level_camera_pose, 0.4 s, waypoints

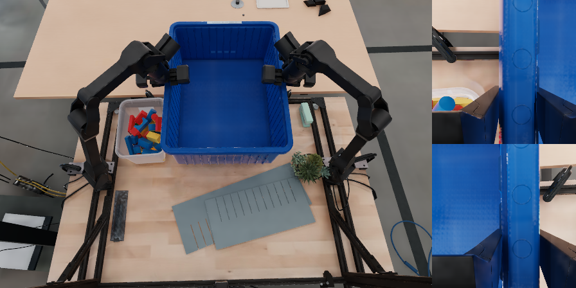R 240 777 610, -12 93 34, 99 13 0, 21. L -178 779 612, 11 93 36, 99 -13 1, 21. Camera 1022, 0 91 42, 100 0 0
R560694403488593534599513500021 L455695403511593536599487501021

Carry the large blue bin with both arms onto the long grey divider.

R560692403486592536599515501000 L456693403512592538599486502000
